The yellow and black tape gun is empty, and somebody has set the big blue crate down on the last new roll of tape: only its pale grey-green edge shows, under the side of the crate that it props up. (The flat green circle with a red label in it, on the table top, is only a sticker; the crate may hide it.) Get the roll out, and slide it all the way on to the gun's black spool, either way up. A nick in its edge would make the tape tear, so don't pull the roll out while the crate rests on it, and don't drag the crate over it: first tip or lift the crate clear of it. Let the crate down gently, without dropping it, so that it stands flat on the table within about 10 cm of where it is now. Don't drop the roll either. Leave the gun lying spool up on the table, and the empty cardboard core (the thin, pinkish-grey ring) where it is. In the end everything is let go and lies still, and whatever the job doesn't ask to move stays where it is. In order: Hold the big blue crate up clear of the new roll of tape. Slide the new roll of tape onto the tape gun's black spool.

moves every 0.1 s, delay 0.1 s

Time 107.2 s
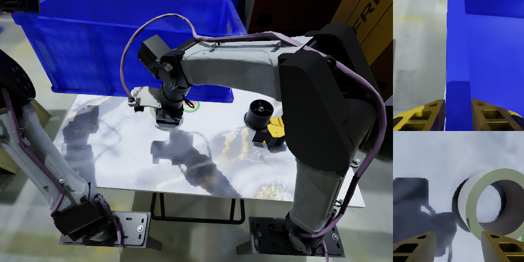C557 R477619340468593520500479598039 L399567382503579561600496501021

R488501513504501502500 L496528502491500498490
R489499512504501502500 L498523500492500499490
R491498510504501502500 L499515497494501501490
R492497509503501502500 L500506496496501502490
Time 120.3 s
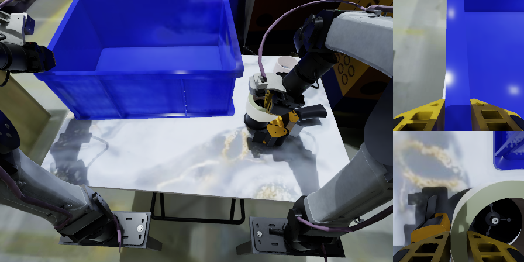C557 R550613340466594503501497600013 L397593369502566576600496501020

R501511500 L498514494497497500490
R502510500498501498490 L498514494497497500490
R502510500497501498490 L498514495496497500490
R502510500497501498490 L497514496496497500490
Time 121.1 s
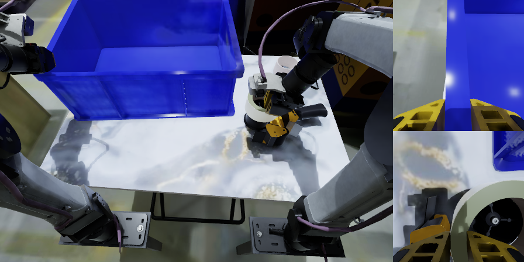C557 R550613340465594503501497600013 L398593368501564577600496502020

R502509500 L496514497495498499490
R502509500 L497514498495498500490
R502509500 L497513498496498499490
R501509500 L497513497496498500490
R502509500 L496513497496498499490
R502509500 L497513497496498499490
R502506500 L497510498496498499490
R502504500 L497507499496498499490
R502502500 L497506499496498499514
R502500500 L497504499496498499510
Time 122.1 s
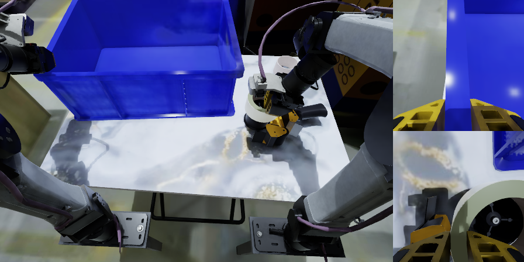C557 R550613340466594503502497600013 L398593368501564577600496502020

R502498500 L497504499496498500527
R502496501 L493505498495496501517
R502494502 L491504498495495501512
R502493502 L489504498494493502500
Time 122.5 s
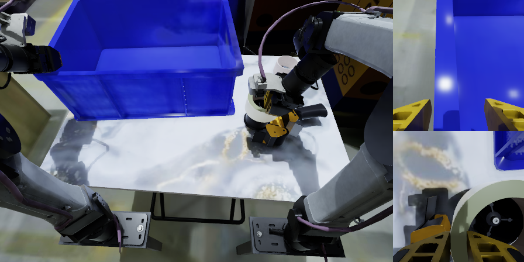C557 R550613340466594503502497600013 L400592369505563577600494498047

R501494502 L488492497494493502500
R501494502 L487480496494493502500
R501494502 L488469491495493503500
R501494502 L491468486495493503500
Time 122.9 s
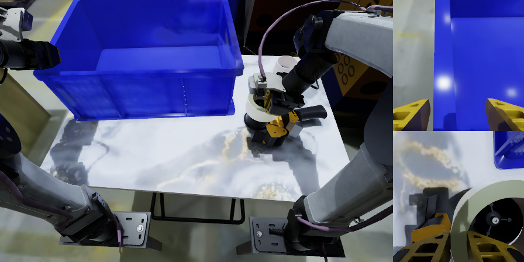C557 R550613340466594503502498600013 L400588369506563577600494498049

R501494502 L497473477494493502506
R500495502 L499472471494493502506
R500496501 L499471471496493503500
R500496500 L497473474497493503500
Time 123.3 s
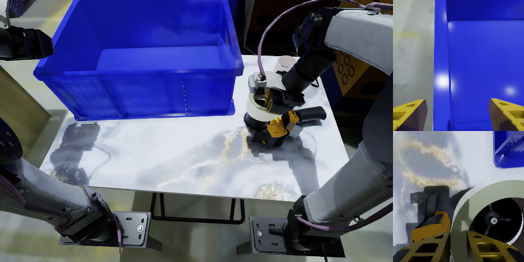C557 R550613340467594502502499600013 L402579365506565576600493498055

R500496500 L497480478496494503500
R500496500 L496485481496494502500
R500497500 L494487483496494503500
R500498499 L494488485497494503500
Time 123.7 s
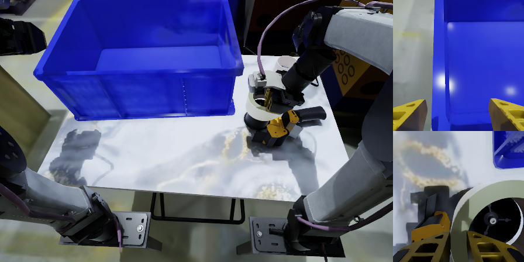C557 R550612340467595502502499600013 L404574360506565576600493498055

R500498499 L493487486498494504500
R500498500 L493486487498494504500
R500498500 L492486487498494504500
R500498500 L492486488498494504500
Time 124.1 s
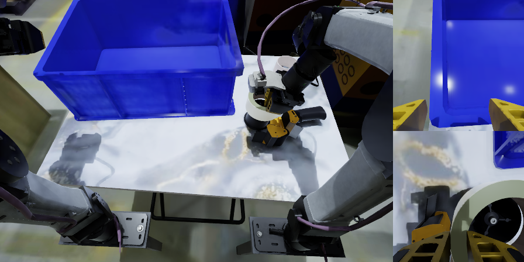C557 R550612340467595502502499600013 L405572357506566575600493499055

R500498500 L492489490498494504500
L491491491498494504500
R500498500 L490492493498494504500
L490492494498494504500
